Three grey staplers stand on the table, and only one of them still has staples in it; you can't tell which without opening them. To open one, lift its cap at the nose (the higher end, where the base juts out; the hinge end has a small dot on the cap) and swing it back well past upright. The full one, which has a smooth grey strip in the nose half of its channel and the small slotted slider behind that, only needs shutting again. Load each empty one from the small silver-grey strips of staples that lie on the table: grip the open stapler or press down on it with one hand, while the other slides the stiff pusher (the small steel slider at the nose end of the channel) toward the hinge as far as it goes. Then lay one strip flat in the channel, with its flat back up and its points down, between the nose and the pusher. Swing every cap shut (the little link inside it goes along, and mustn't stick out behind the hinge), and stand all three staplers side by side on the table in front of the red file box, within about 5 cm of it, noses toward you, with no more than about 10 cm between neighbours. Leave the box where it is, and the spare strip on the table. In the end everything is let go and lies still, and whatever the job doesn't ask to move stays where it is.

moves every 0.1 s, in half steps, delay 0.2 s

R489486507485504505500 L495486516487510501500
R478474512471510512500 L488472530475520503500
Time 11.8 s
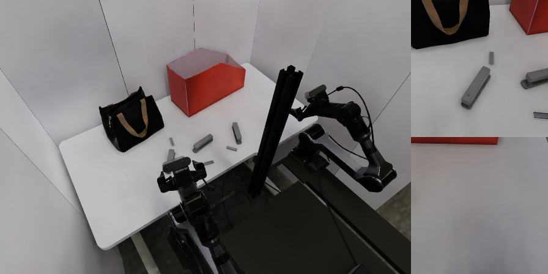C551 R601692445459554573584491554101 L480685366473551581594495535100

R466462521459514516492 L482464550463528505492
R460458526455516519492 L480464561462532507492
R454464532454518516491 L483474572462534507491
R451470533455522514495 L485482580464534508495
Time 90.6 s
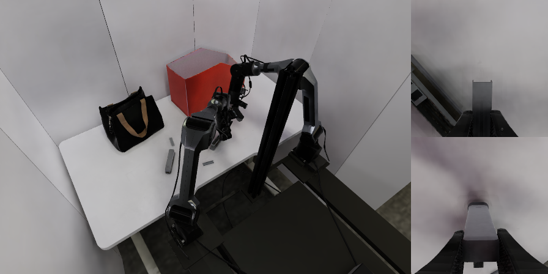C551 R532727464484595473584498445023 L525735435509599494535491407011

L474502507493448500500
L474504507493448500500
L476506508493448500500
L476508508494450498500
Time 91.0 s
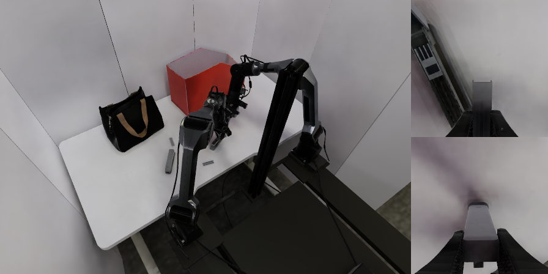C551 R532727464484595473584498445023 L521735437510599493559489420011

L482506505494464498500
L487512506496474500500
L489518502497482498500
L488522504497482498500
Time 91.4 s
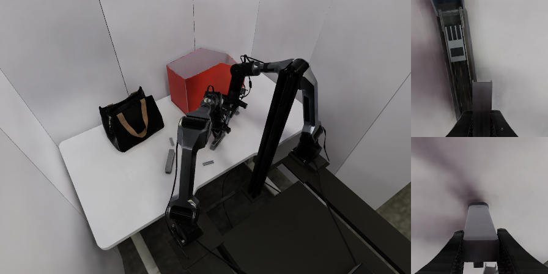C551 R532727464484595473584498445023 L518735438510599493576488436011

L488526504497482498500
L488528504497482501500
L492526505498486499500
L495522504498492499500
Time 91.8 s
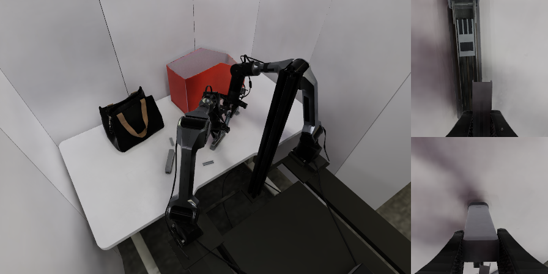C551 R532727464484595473584498445023 L517736438511599492581487442011

L495518504
L495516504
L495514504
L495512504
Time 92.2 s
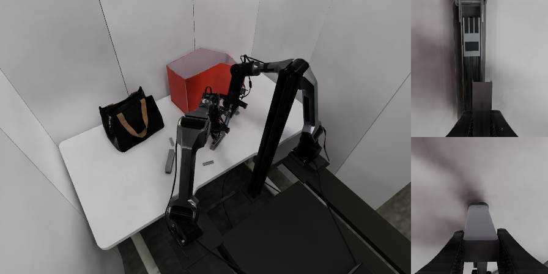C551 R532727464484595473584498445023 L517737438511599492582487445011

L496510502
L499508502
L500506500
hold
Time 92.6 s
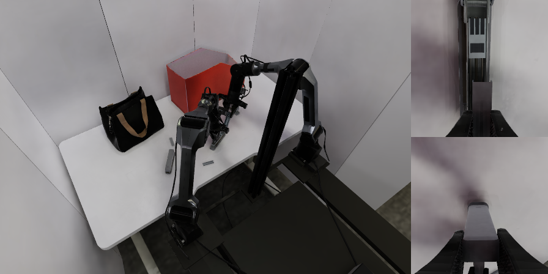C551 R532727464484595473584498445023 L516738439511599492583486446011

hold
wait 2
L502504501502498501500
L503512502
L503514502
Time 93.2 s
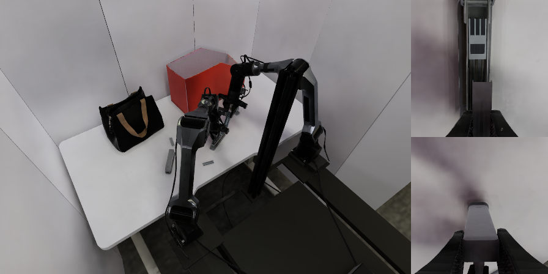C551 R532727464484595473584498445023 L516739439512599492583486446011

L503514502
L502512501
L502508501
L499506502
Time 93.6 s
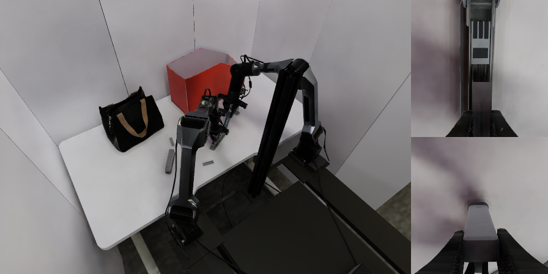C551 R532727464484595473584498445023 L516741439512599493584486447011

L496504502
L495504504
L492504505
L495504504
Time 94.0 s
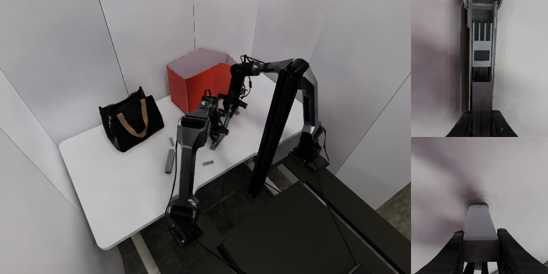C551 R532727464484595473584498445023 L516742439512599493584486447011

L498504503
hold
L498502503
L498502503
L498502503
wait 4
L499502502500500500508
L499500502500500500508
L500492500500500500507
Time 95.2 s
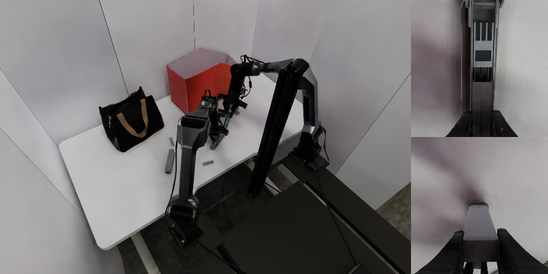C551 R532727464484595473584498445023 L516742439512599493584486447012

L500478500
L495468492510500504506
L492458483519500507505
L489454476527500510507
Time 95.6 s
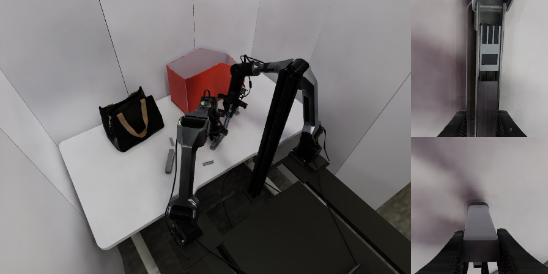C551 R532727464484595473584498445023 L515743440512599493584487448021

L492452479531500510505
L498464485522500507500
L503474492512500503500
L505482496
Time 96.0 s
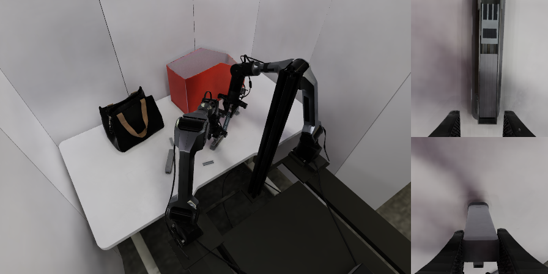C551 R532727464484595473584498445023 L513738437507600504584496446028

L505486496
L504486493
L506486494
L505488496
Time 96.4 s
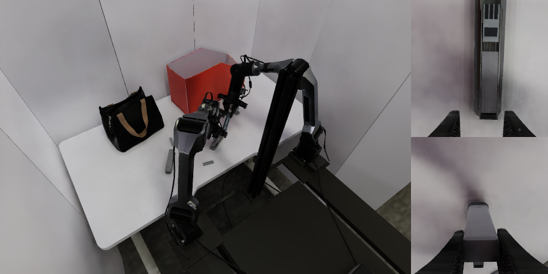C551 R532727464484595473584498445023 L513737437505600508584500446029

L504494498
hold
hold
hold
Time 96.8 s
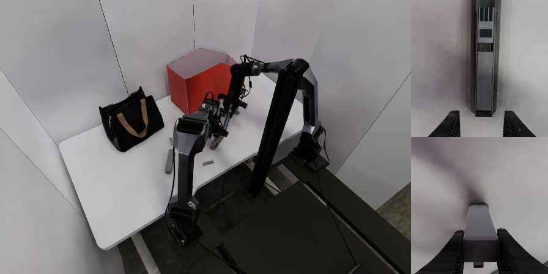C551 R532727464484595473584498445023 L514735436506599509584500446029

hold
R500500500500500500514 L483498475503500499500
R500500500500500500510 L466494450505500496500
R499498502500500500505 L468494454505500496500
R505510522 L462494455508502495507
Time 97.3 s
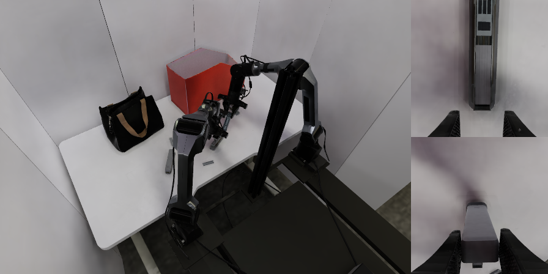C551 R533728464485595472584498445030 L513735433506599509584500446029

R516526538 L460494451509500494507
R523536550 L454492438510500492500
R519530545 L465494454509500494500
R513524539505504503500 L465494454509500494500
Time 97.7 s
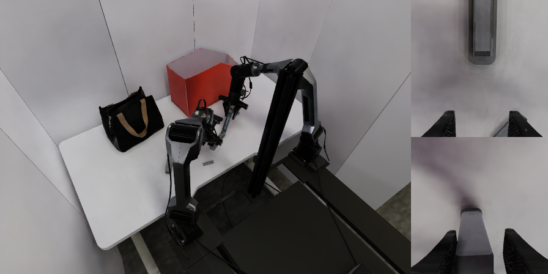C551 R535730465486595471584495446033 L506733423507599512584501445035

R507518533505502503500 L461494449509500494500
R507518533505502503500 L455492436510500492500
R505514529505502503500 L465494451507498493500
R501508524505502503500 L482496477505498496500
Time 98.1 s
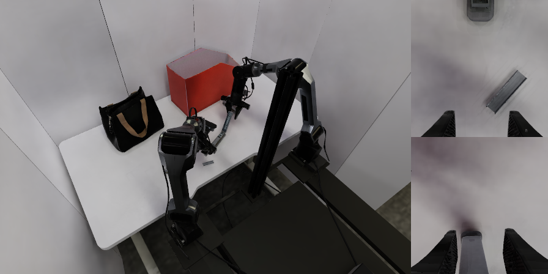C551 R538734469487595470584495446033 L500732414510598516584500445035

R500502519504502505500 L494498498
R498500518504502505500 L498500506
R496500517505502503500 L498500506
R498500515505502503477 L500500504
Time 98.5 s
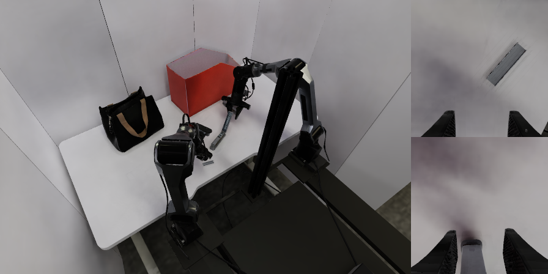C551 R538736470487595470584495446033 L497731409512598518584500445035

R496500514505502503477 L498500503
R493488507506502502479
R489476498507502500490
R484460485509502496500
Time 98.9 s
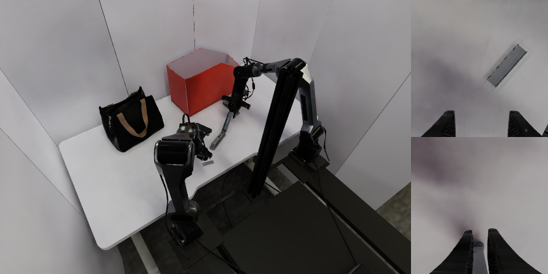C551 R538736471486595471584496445006 L497731409512597519584500446035

R478446474512500496500
R467438458515500495500
R462436445516500494500
R467448451511500493500
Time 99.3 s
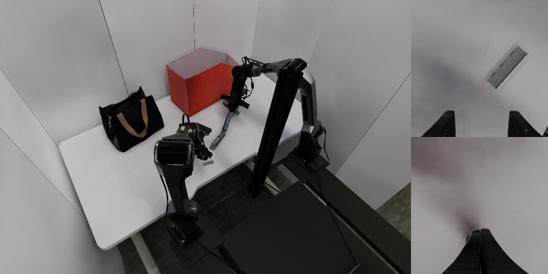C551 R536732469488596476583497445000 L497731409513597519584500446035

R463460446511500493500
R460468439513500491500
R459472438514500492500
R456484432515500491500
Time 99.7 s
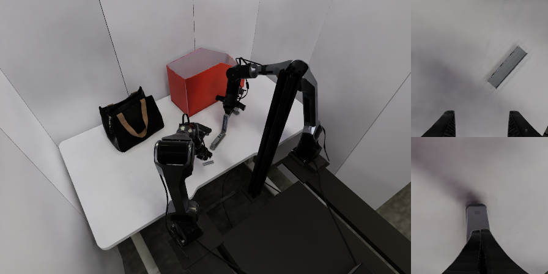C551 R531727462491598482584497445000 L497731409513597519584500446035

R456498432517502492500
R460506437515502491500
R462528440515502491500
R464538449514502492500
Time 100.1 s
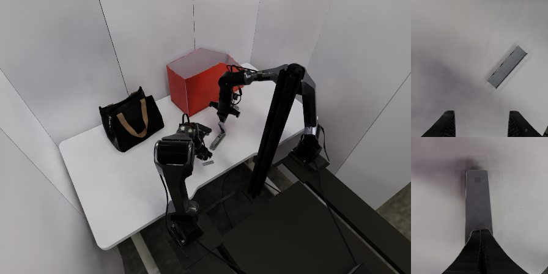C551 R524725451496599490584498446000 L497731409513597519584500446035

R466540457512502496500
R472526473508502498500
R476522482
R480522487
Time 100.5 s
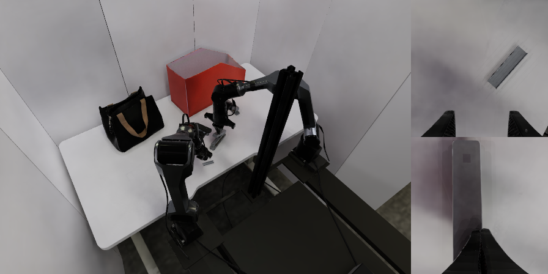C551 R520732442504600497584495445000 L497731409513597519584500446035

R481524488
R484522488
R486518489
R491512492
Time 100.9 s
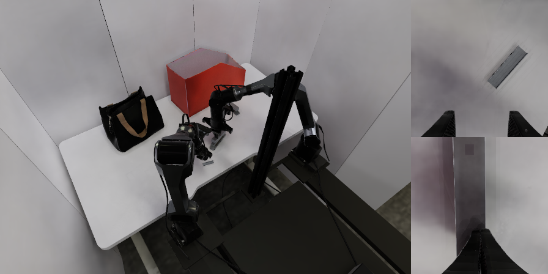C551 R518737439504600498583495445000 L497731409513597519584500446035

R494512494
R495514492
R495518492
R497518493
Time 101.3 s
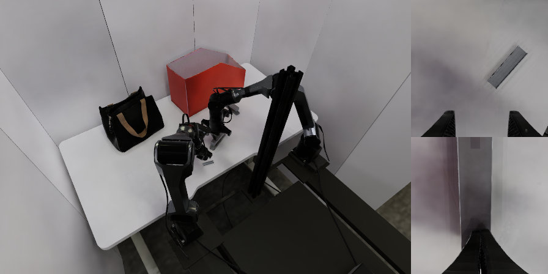C551 R516739438503600498583496445000 L497731409513597519584500446035

R499512494
R499512494
R499512494
R499512494
R499510494
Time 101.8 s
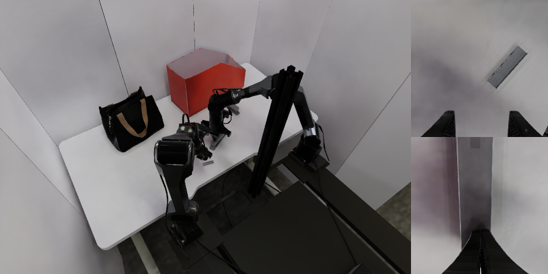C551 R516740438503600499583497445000 L497731409513597519584500446035

R499510494
R499510494
R499510494
R499504494500500500516
R499496494500500500516
R497492501508500495532
R498486506514502490521
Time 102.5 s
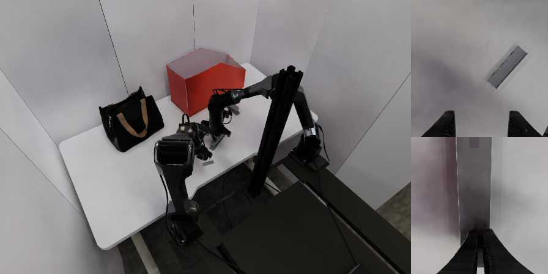C551 R516740438503600499583497445010 L497731409513597519584500446035

R497488505515502491529
R500488504513502491519
R502508501509502494510
R502522501505502496500
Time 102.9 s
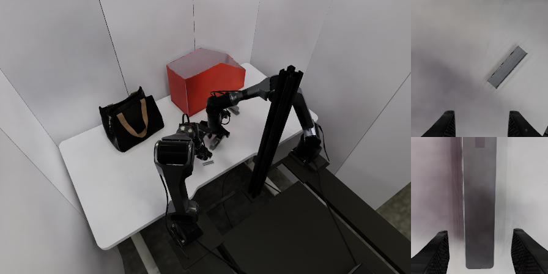C551 R515740439506600505583498444049 L497731409513597519584500446035

R502526501
R500526500
R500522500
R500518500
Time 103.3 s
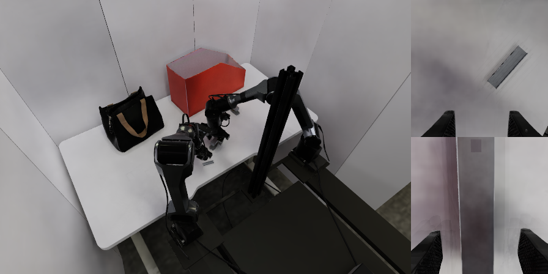C551 R516743439509599507582497443055 L497731409513597519584500446035

R500514500
R500514500
R500514500
R500512500
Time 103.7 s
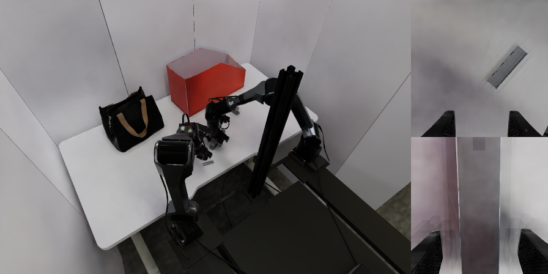C551 R516747439508599507582497443055 L497731409513597519584500446035

R500508500
hold
R500500500501500498486
R502500501501500498486
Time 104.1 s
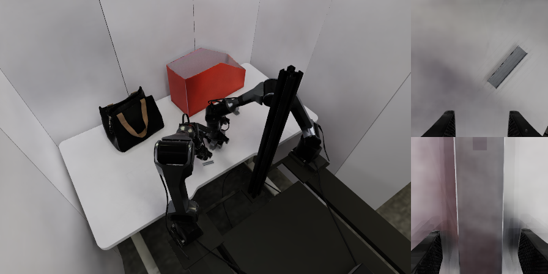C551 R516749439508599507582498443055 L497731409513597519584500446035

R503500499501500498492
R503500499
R504500498
R504500498
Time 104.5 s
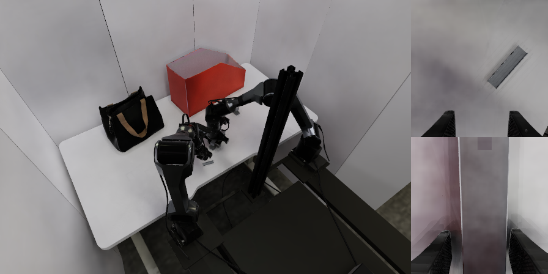C551 R515750439507599508582498444041 L497731409513597519584500446035

R503500499501500498460
R503500499499500497460
R504500498499500497474
R504500498498500499475
R503500499498500499475
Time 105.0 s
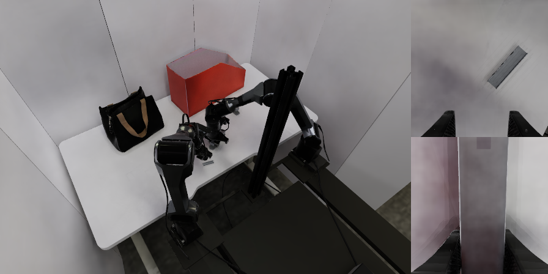C551 R515750439507599508582499443027 L497731409513597519584500446035

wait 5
R504472505500498500490
R504444509500496500490
R506440528500480500490
R499438547500466507490
R494450565500456512490
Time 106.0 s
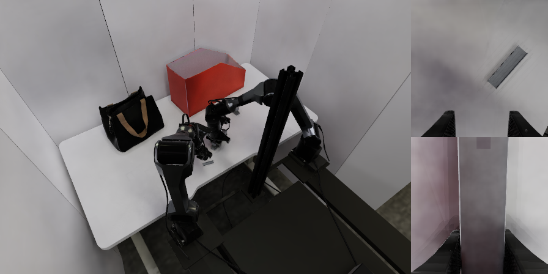C551 R518748438512599507583494445027 L497731409513597519584500446035

R494464572500452512490
R498474574500450512490
R501478574500448512490
R498478574501448513490
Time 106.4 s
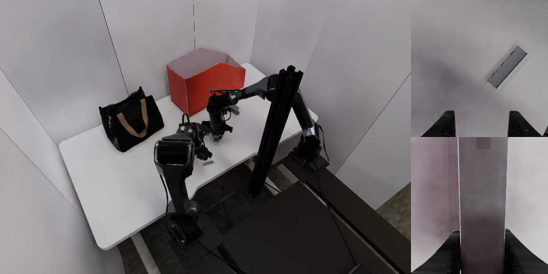C551 R520744446511599506592492462027 L497731409513597519584500446035

R495478575502448515490
R493478574502450515490
R493476574505450515490
R494476577505450515490
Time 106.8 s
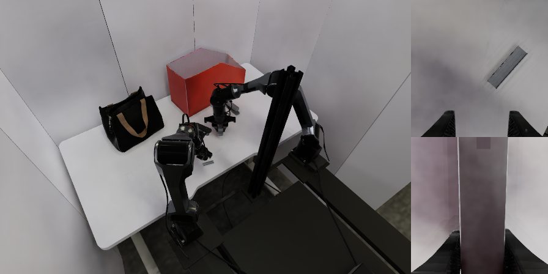C551 R524744457510599505599491493027 L497731409513597519584500446035

R493476578506448516490
R492474580506448516490
R489474581506450516490
R488474582508450517490
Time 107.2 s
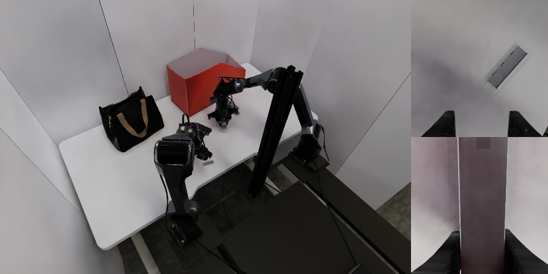C551 R527744466508600504598492517027 L497731409513597519584500446035

R488476582508450517490
R485480561509464515490
R483488556510468514490
R481492552510472514490
